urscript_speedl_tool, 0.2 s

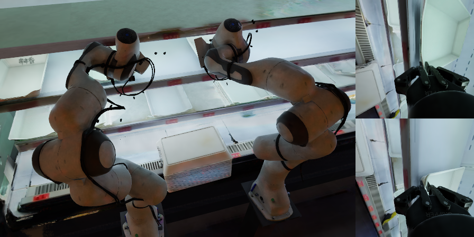R 156 644 1130, -15 81 56, -21 -58 79, 14. L -228 637 1025, -15 81 56, -20 -59 78, 15. Camera 1135, 0 67 74, 100 0 0

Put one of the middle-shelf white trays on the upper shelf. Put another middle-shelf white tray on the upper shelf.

speedl(in_tool([0.000, 0.000, -0.047, -0.01, 0.02, 0.00]), a=5) # right
rq_move(174) # right
speedl(in_tool([0.000, -0.002, -0.043, -0.02, -0.01, 0.01]), a=5) # left
rq_move(173) # left
